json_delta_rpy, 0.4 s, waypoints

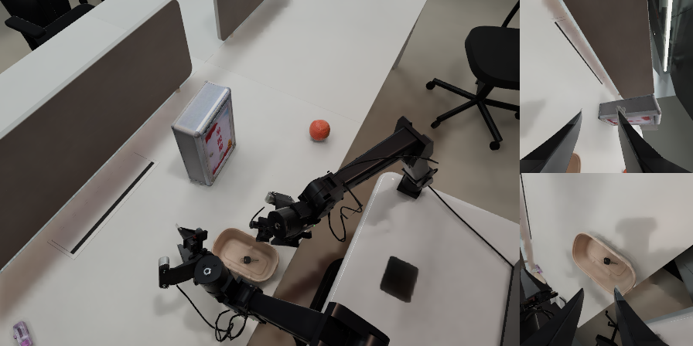R 264 151 130, 41 27 -87, -72 -49 -49, 43. L 431 276 170, 94 -22 -26, 14 -45 88, 52. Camera 104 419 956, 30 -44 -85, -83 -56 0

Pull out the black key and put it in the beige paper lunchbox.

{"right": {"position": {"x": -5.5, "y": -6.1, "z": 6.0}, "rotation": {"roll": 0.0, "pitch": 0.2, "yaw": 0.1}, "grip": 0.50}, "left": {"position": {"x": 0.2, "y": 0.7, "z": -0.1}, "rotation": {"roll": 0.3, "pitch": -0.4, "yaw": -0.3}, "grip": 0.60}}
